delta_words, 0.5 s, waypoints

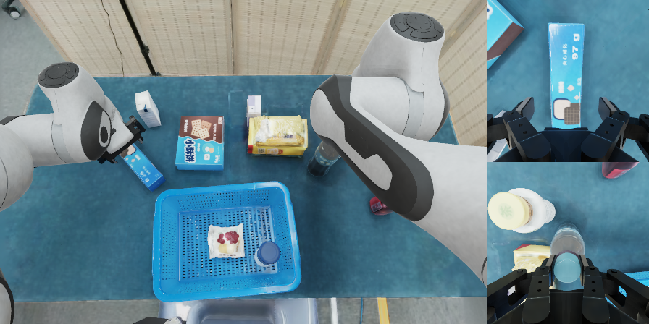R 234 624 309, 0 100 0, -2 0 -100, 27. L -318 754 327, 1 100 -1, -72 0 -70, 79. Camera 854, 1 93 36, 100 -1 0

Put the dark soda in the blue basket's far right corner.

R up 34 close 27 L right 0 tipaway 0 close 1
